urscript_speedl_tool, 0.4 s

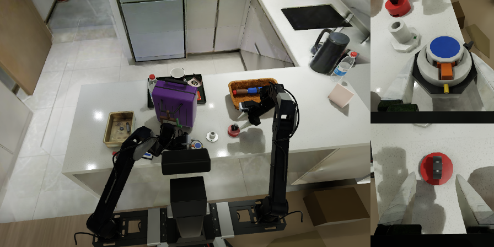R 268 927 611, -59 81 -3, -6 0 100, 50. L 32 970 496, 92 39 6, 1 14 -99, 68. Camera 1018, -2 83 55, 100 2 0

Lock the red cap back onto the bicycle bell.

speedl(in_tool([-0.005, 0.001, 0.005, 0.00, -0.01, 0.03]), a=5) # right
rq_move(129) # right
speedl(in_tool([0.000, 0.000, 0.000, 0.00, 0.00, 0.00]), a=5) # left
rq_move(185) # left
